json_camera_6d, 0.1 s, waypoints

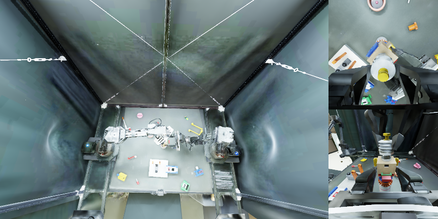R 19 254 1087, -100 3 -5, -5 -90 43, 52. L 2 226 1024, -1 42 91, 71 -63 30, 40. Camera 1252, 3 -43 -90
{"right": {"position": [0.019, 0.254, 1.087], "rotation": [0.033, -0.433, -0.901, -0.052, -0.901, 0.431], "gripper": 0.052}, "left": {"position": [0.002, 0.226, 1.024], "rotation": [-0.700, -0.653, 0.289, 0.714, -0.634, 0.298], "gripper": 0.040}}

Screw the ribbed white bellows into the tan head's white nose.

{"right": {"position": [0.019, 0.253, 1.087], "rotation": [0.035, -0.436, -0.899, -0.052, -0.899, 0.434], "gripper": 0.040}, "left": {"position": [0.001, 0.228, 1.027], "rotation": [-0.572, -0.749, 0.333, 0.820, -0.514, 0.252], "gripper": 0.029}}
